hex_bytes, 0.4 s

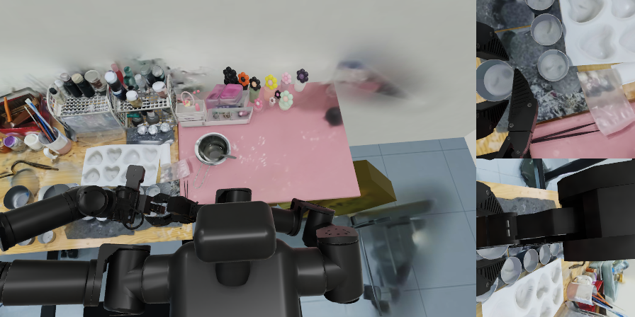R -306 1091 249, -88 46 12, 13 0 99, 53. L -305 1092 250, 2 99 11, 99 0 -13, 53. Camera 1160, 0 93 38, 100 0 0

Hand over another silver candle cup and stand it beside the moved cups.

7F87FC7BF8008008006157F97AC7F67F57FE80B8CA
